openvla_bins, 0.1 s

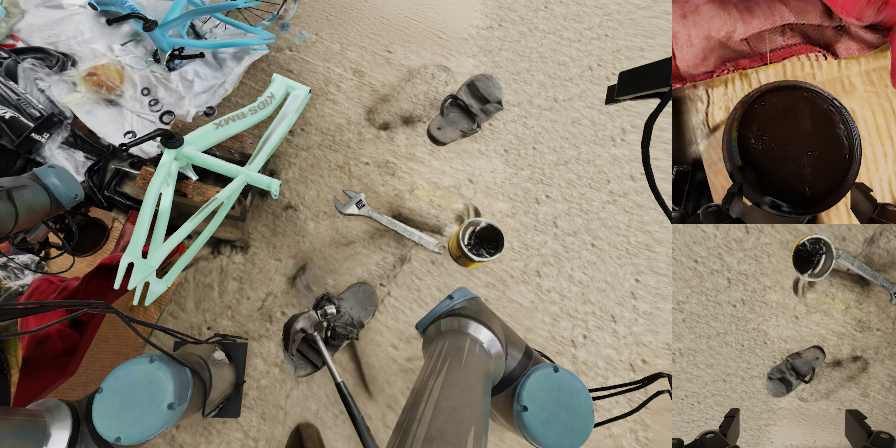R 380 -155 400, 3 -17 99, -100 -4 2, 88. L -640 19 800, 5 29 96, -54 81 -22, 88. Camera 762, -1 -33 -94

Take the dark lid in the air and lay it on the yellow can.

128 128 128 128 128 128 255 128 127 128 128 128 128 255
